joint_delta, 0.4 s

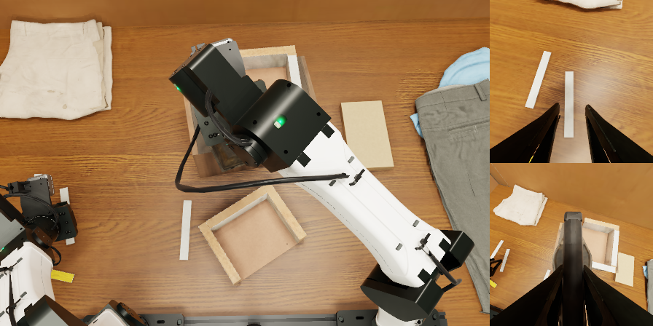R joints 49 111 130 -77 20 24, 337 50 336, 60 16 -78, 31 -95 4, 26. L joints 44 74 31 -16 17 27, 240 414 61, 55 12 -82, 22 -98 0, 38. Camera 27 23 907, 35 0 -94, -2 -100 -1

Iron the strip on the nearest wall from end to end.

R500502499500501501474 L500513500501491484499
